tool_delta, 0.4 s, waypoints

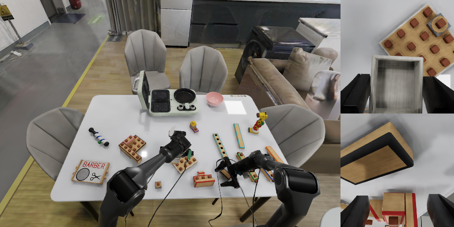R 278 840 352, -60 80 -5, 11 2 -99, 59. L 43 745 426, -6 95 32, 99 9 -9, 51. Camera 875, 2 73 69, 100 -2 0

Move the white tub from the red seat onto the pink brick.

R499502500500498501499 L515438500489492515486
